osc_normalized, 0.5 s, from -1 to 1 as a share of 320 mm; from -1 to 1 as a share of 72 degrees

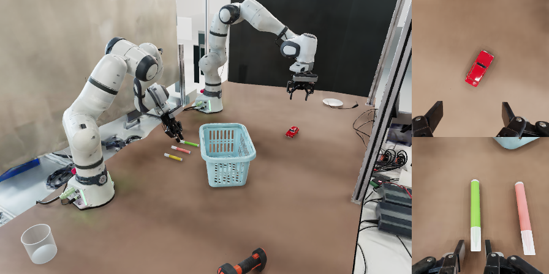R 53 34 20, 53 1 -85, 5 -100 2, 32. L 586 462 219, -1 -2 -100, -93 -37 1, 80. Camera 882 -1126 857, -43 75 -50, 87 49 0

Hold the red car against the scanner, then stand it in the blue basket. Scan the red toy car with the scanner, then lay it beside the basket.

[-0.025, 0.001, 0.219, 0.003, 0.000, -0.001, 0.24, 0.008, 0.001, -0.098, 0.007, -0.001, -0.125, -0.82]
